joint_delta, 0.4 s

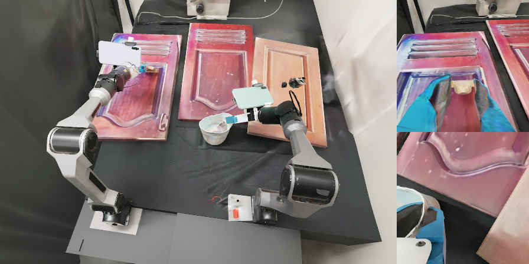R joints -5 76 -45 45 46 85, 329 -163 91, 46 42 -79, 34 -90 -28, 7. L joints 0 100 -75 -3 9 143, 592 215 161, 85 -13 -51, -14 -99 1, 24. Camera -160 -35 883, 48 0 -88, -1 -100 -1

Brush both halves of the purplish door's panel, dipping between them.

R500500500500500500498 L501540450488514509476
